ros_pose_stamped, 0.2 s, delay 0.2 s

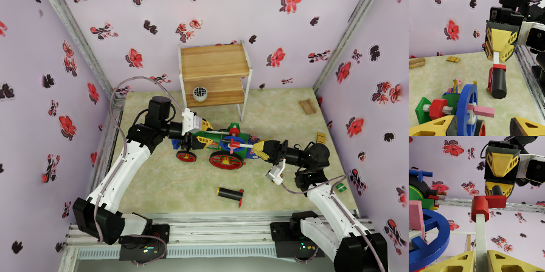R 226 -123 304, 25 96 8, -17 -4 99, 7. L 253 36 348, -1 -97 -26, -99 4 -12, 39. Camera -129 44 961, 53 1 -85, -1 -100 -2
right_pose: {position: {x: 0.2257, y: -0.1231, z: 0.3041}, orientation: {x: 0.035, y: 0.676, z: 0.721, w: 0.148}}
right_gripper: {position: 0.0074}
left_pose: {position: {x: 0.2525, y: 0.0361, z: 0.3480}, orientation: {x: 0.524, y: -0.597, z: 0.452, w: 0.405}}
left_gripper: {position: 0.0388}

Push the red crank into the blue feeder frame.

right_gripper: {position: 0.0000}
left_pose: {position: {x: 0.2447, y: 0.0228, z: 0.3480}, orientation: {x: 0.506, y: -0.636, z: 0.425, w: 0.400}}
left_gripper: {position: 0.0383}
